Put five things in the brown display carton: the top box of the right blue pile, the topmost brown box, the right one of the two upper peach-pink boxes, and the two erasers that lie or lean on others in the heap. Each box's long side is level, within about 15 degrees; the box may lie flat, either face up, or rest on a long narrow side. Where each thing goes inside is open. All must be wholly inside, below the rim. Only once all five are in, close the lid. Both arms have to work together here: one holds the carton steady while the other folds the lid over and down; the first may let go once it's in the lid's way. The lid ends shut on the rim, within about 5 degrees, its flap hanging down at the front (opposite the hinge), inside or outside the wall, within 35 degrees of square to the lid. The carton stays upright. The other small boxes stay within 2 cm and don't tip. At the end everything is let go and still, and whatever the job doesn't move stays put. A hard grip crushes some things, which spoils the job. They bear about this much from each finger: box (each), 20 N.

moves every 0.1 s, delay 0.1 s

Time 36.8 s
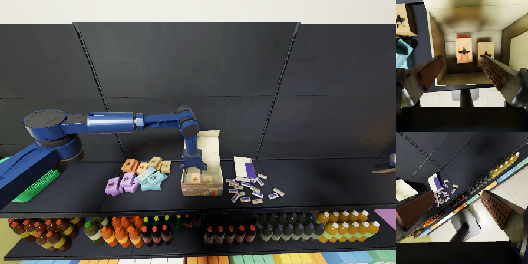C532 R623578307501583555578534448076 L486638368503596529599501487064 E500532

L460473507501518499500
L477485505501509499500
L493496503
hold
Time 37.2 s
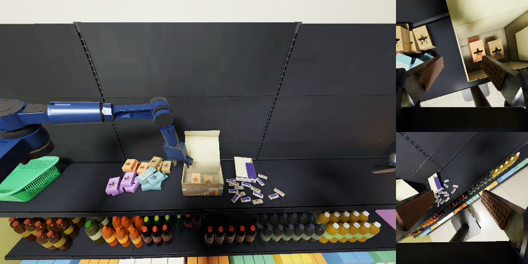C532 R622578307501583555578534448076 L476632370509595530596500472064 E500532

hold
hold
L496502501500501500500
L486507505499505499500
L474512508499508499500
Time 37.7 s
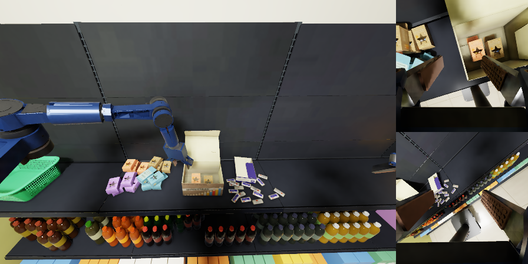C532 R623578307501583555578534448076 L474633371511595529594499467064 E500532

L462517510500510499500
L454520509500512499500
L449521507500511500500
L449520504501511500500
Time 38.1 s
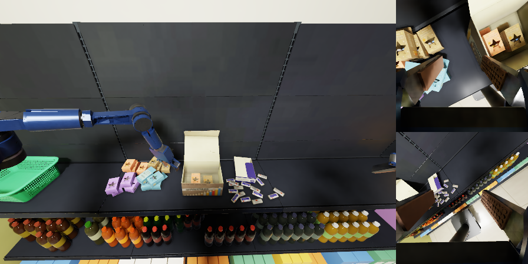C532 R623578307501583555578534448076 L456641375517595527587499450064 E500532

L454517501502510500500
L463513499502507500500
L477507499501504500500
L491502499
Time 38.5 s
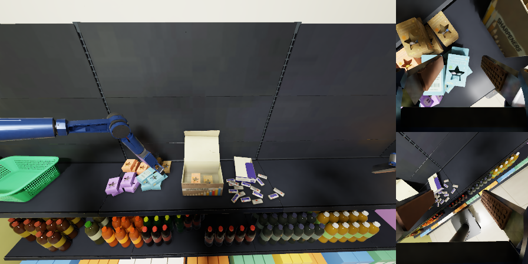C532 R623578307501583555578534448076 L441646375520594527580500440064 E500532

hold
hold
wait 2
L502506502
L503511504
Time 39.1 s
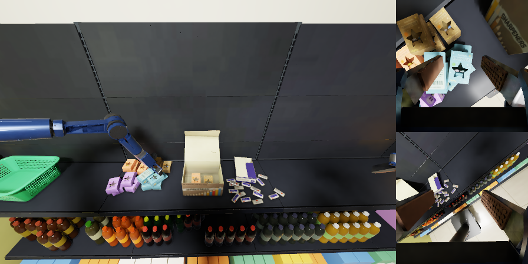C532 R623578307501583555578534448076 L441647375520594527580500440064 E500532

L504512503
L505513503
L504510503
L501510501
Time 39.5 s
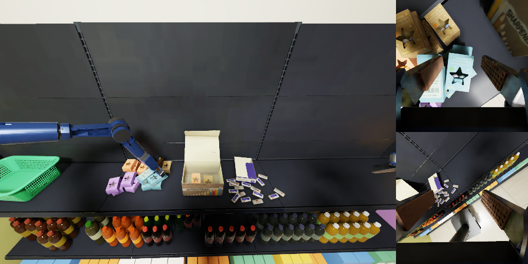C532 R623578307501583555578534448076 L442651376520594527580500440064 E500532

L500513500
L500514500
L500513499
L500507499500500500495
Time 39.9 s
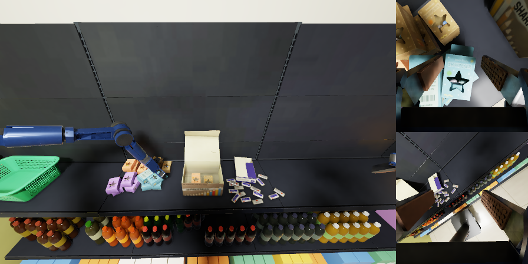C532 R623578307501583555578534448076 L443657377521594527580500440065 E500532

L500502500500500500495
L500500500500500500495
L500500500500500500495
L500500500500500500495
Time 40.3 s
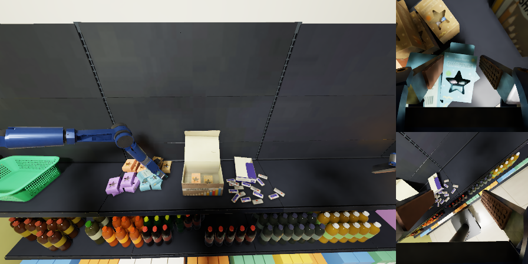C532 R623578307501583555578534448076 L443658376521594527580500440059 E500532

L500500500500500500495
L500500500500500500495
L500500500500500500495
L500500500500500500495
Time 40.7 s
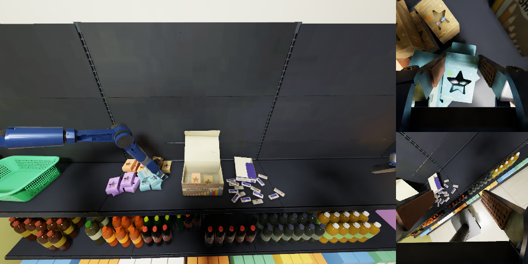C532 R623578307501583555578534448076 L443658376521594527580500440050 E500532

L500500500500500500495
L500500500500500500495
L500500500500500500495
L500500500500500500495
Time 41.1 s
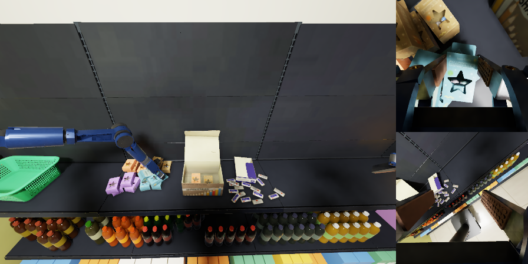C532 R623578307501583555578534448076 L443658376521594527580500440047 E500532

L500500500500500500495
L503482498500500500507
L505464495
L518465500501491500500
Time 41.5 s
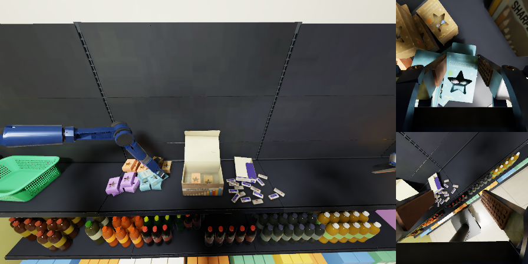C532 R623578307501583555578534448076 L444651375521594527580500440047 E500532

L531473503501483500500
L537475501500484500500
L537475502500483500500
L537476502501483500500
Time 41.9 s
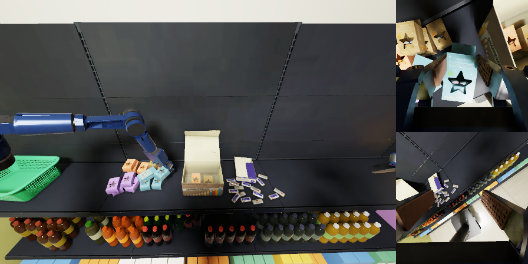C532 R623578307501583555578534448076 L457640376512594531594500465047 E500532

L537476501501483500500
L522486500500491500500
L508497499
L500500500
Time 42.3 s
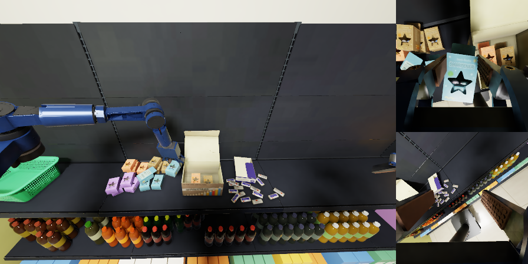C532 R623578307501583555578534448076 L467634376507594533598500479047 E500532

hold
hold
L503500501
L512500505501499500500
L522500509501497500500
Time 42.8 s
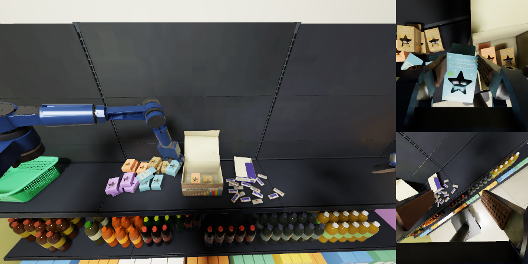C532 R623578307501583555578534448076 L468634377507594533598500480047 E500532

L532501511500496500500
L540501510500495500500
L545502506500495500500
L548503502499495500500
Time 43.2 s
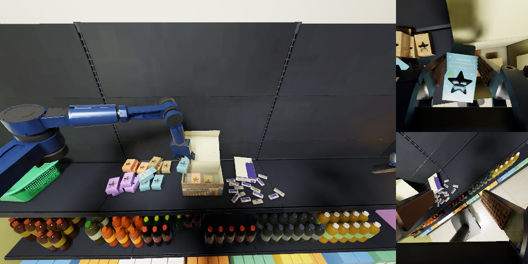C532 R623578307501583555578534448076 L482634382504594534599500487047 E500532

L547503497499495500500
L545503492500495500500
L540504489500495500500
L533504487500496500500
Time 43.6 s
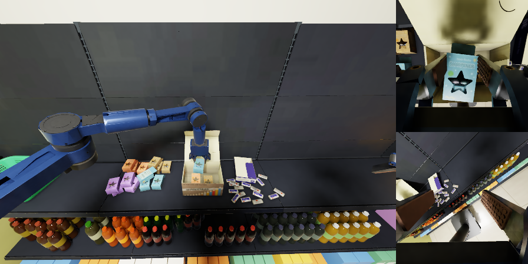C532 R623578307501583555578534448076 L501635381501594534600500496047 E500532

L524503489
L514501493500499500500
L505500497
hold
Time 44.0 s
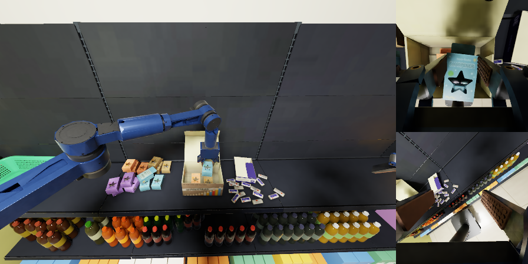C532 R623578307501583555578534448076 L509636377500594534600500499047 E500532

hold
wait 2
L502506500
L504511500501500499500
L504513499502500498500
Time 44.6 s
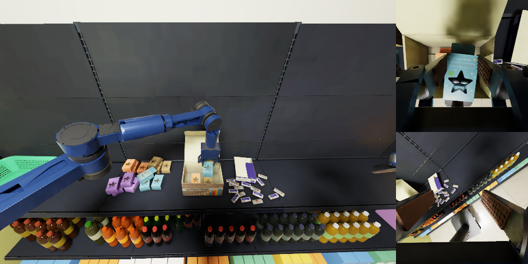C532 R623578307501583555578534448076 L510638377500594534600500500047 E500532

L503512499
L501513500
L499514501
L500514499
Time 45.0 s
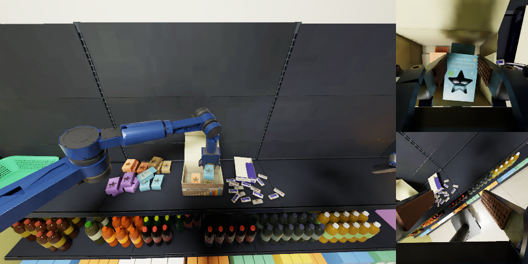C532 R623578307501583555578534448076 L511644377502593536600498500047 E500532

L500514499
L500511499
L499511500
L499513500
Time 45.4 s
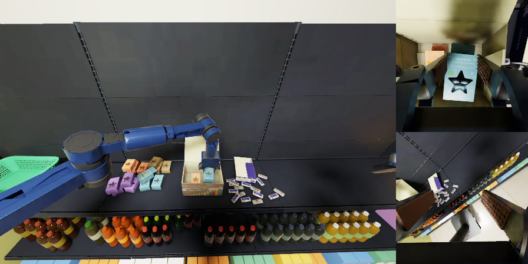C532 R623578307501583555578534448076 L511649377502593536600498500046 E500532

L500514499
L500514499
L500511499
L500508500
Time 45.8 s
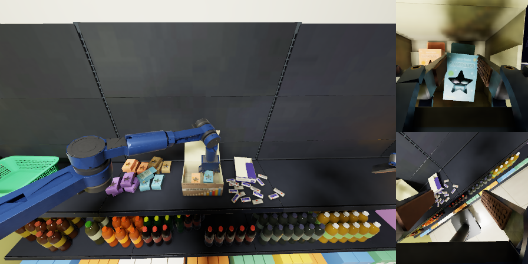C532 R623578307501583555578534448076 L511654377502593536600498500046 E500532

L500507500
L500504500500500500514
L500501500500500500510
L500500500500500500506
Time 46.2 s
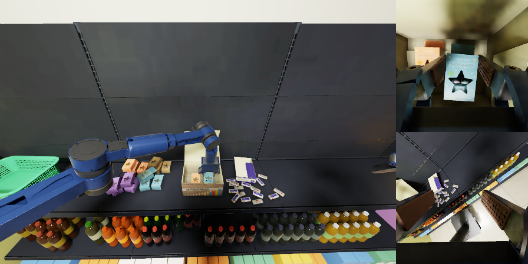C532 R623578307501583555578534448076 L511656377502593536600498500053 E500532

hold
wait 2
L499485500
L500470500
L500467502
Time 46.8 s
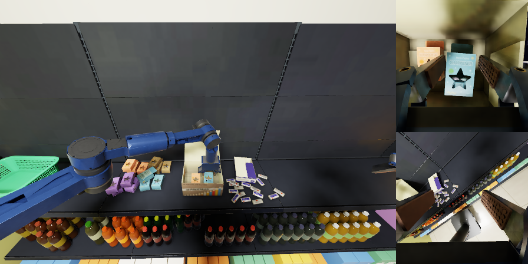C532 R623578307501583555578534448076 L511653377502593535600498499057 E500532

L500469501
L485471496509500500495
L470473490517500500495
L464473489518501501495
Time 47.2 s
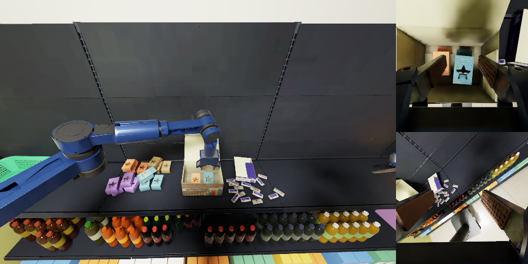C532 R623578307501583555578534448076 L507640375502590544600498500053 E500532

L465473489519501501495
L465473488519501501495
L465473488518501501495
L466474487514501501495
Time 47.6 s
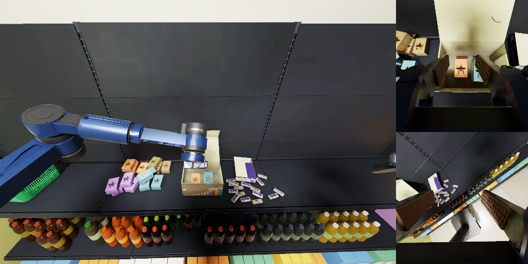C532 R623578307501583555578534448076 L491628369501573568600499500046 E500532

L467475487510500501495
L482486494505500500495
L496497499501501500495
L499499500500500500495
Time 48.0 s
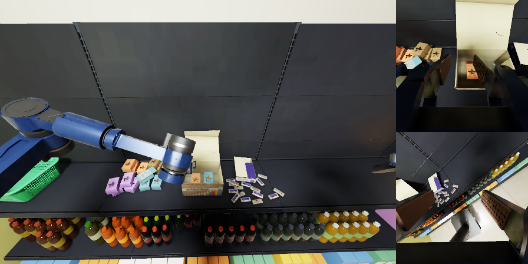C532 R623578307501583555578534448076 L481621365500565576600500499039 E500532

L500500500500500500495
hold
hold
hold
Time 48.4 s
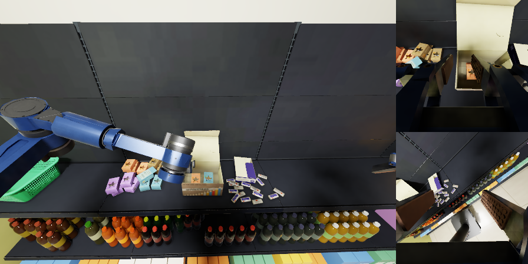C532 R623578307501583555578534448076 L481620366500564576600500500033 E500532

hold
L499508501
L495528503
L490549501
L488560496
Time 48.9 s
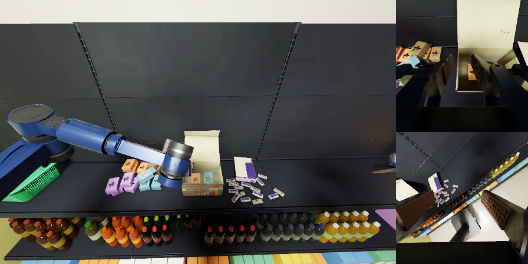C532 R623578307501583555578534448076 L479628367500564577600500499033 E500532

L489556492
L493537492
L497516495
L499503499
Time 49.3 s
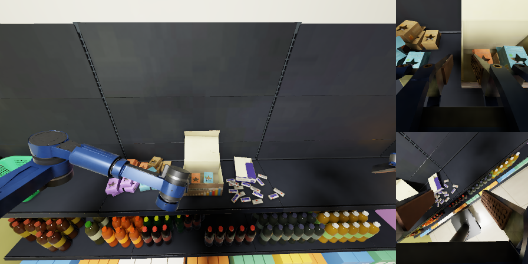C532 R623578307501583555578534448076 L476647365501564576600500499033 E500532

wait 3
R501499500
R502496501500501500500
R505493503499502499500
R507489505498503499500
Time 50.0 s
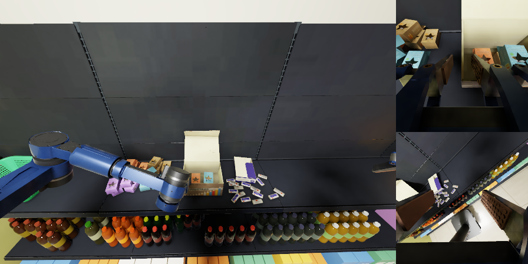C532 R623577307502583555578533446076 L476647364501564576600500499033 E500532

R509486508498504498500
R509483511498505497500
R508481514498505497500
R507479518497505496500
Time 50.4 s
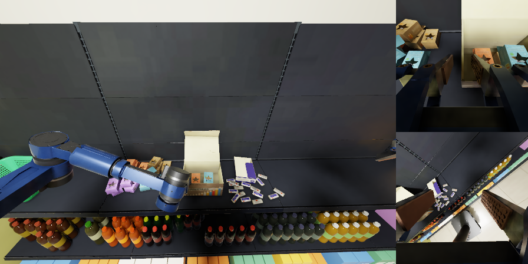C532 R626571312507584553575530441076 L476647364501564576600500499033 E500532

R503479523497505495500
R499480529497503495500
R494482535497502495500
R487487541496502494500
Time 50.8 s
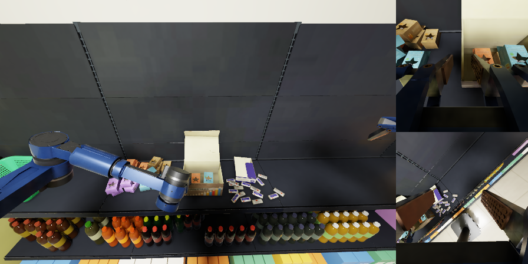C532 R626560326516586549573523436076 L476647364501564576600500499033 E500532

R481494547496501493500
R475503552496499493500
R468514554495498494500
R462526555494497494500
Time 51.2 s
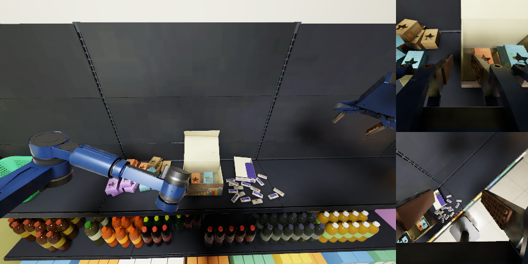C532 R615561348523586545575514435076 L476647364501564576600500499033 E500532

R457539553494495495500
R452552549494494496500
R449562543493494497500
R448572534492493499500
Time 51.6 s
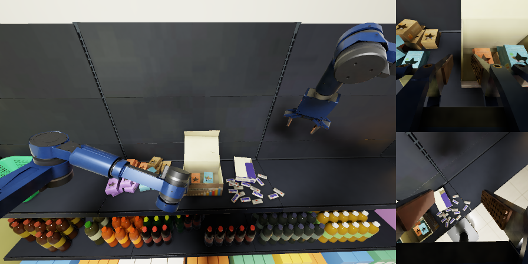C532 R597578369524588540579506440076 L476647364501564576600500499033 E500532

R447579525492493500500
R448582515492493500500
R449583505492493501500
R452580497492494502500
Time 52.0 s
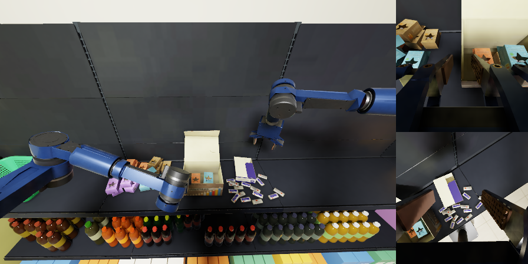C532 R571616379519593532586500449076 L476647364501564576600500499033 E500532

R456575490492494503500
R461567485493495503500
R468557483494496502500
R474545484495497502500
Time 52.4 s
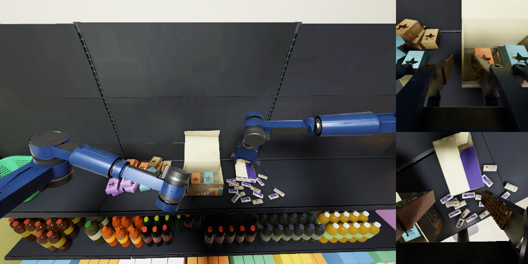C532 R556642375513596524589499455076 L476647364501564576600500499033 E500532

R481532487496498502500
R489518492
R496506497
hold
